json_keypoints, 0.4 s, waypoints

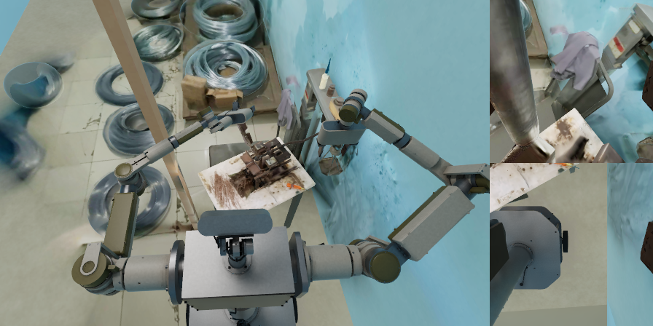R 429 -380 502, 2 0 -100, -1 -100 0, 84. L 775 -59 398, 77 -43 -46, -27 -89 38, 84. Camera -177 -5 1393, 54 -3 -84, -5 -100 0
{"right": {"points": [426.5, -379.7, 621.9, 429.7, -327.7, 501.9, 428.2, -431.7, 501.9]}, "left": {"points": [681.7, -6.9, 453.1, 760.8, -104.8, 417.4, 788.6, -12.7, 377.9]}}

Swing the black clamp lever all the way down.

{"left": {"points": [623.5, -45.3, 485.7, 679.8, -152.0, 435.2, 732.8, -64.5, 416.4]}}
